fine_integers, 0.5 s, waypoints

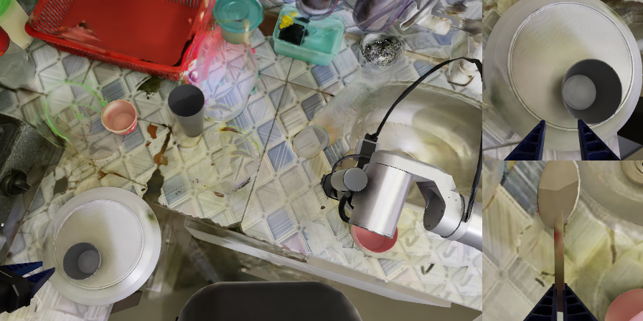R 330 -252 48, 28 -10 -96, -34 -94 0, 7. L 178 362 109, 39 -39 -83, -38 -89 24, 31. Camera 156 6 859, 30 -3 -95, -2 -100 3
32960,-25162,4810,30108,-5195,4536,722,17807,36208,10897,26880,-4505,6696,3074

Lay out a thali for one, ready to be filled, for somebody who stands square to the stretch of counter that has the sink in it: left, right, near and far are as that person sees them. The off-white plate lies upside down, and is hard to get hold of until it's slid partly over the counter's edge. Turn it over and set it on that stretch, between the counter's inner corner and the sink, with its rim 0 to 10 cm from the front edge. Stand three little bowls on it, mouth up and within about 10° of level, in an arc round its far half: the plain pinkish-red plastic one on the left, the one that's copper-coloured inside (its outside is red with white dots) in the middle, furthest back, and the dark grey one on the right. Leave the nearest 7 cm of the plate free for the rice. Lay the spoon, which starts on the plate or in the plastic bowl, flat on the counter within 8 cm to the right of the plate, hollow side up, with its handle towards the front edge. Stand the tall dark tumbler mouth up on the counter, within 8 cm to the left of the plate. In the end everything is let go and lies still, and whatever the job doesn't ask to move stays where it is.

31436,-24440,1976,30136,-5164,4482,2590,20243,33649,6042,26844,-4386,6684,3014
